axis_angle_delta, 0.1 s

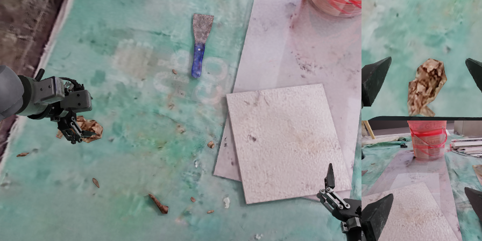R 417 -216 193, 95 14 -26, 15 -99 0, 88. L 396 377 107, 32 -33 -89, -89 -43 -16, 88. Camera 93 59 1028, 36 11 -93, 30 -96 0

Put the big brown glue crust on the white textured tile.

left position: 0.0 2.5 -1.4; rotation: 0.57 0.52 -0.63 8.7
